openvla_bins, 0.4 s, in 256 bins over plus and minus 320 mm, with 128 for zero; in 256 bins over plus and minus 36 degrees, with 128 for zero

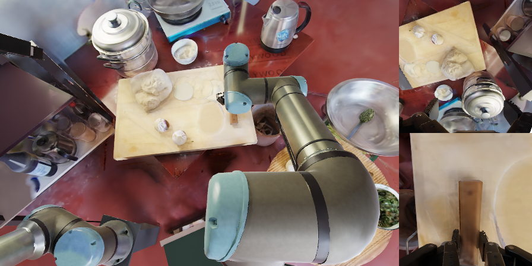R 141 -116 896, 11 36 93, -99 6 9, 30. L -379 -174 454, 19 -11 98, -97 -17 17, 87. Camera 852, -12 -37 -92

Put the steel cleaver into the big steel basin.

127 124 119 128 128 128 0 128 128 128 128 128 128 255
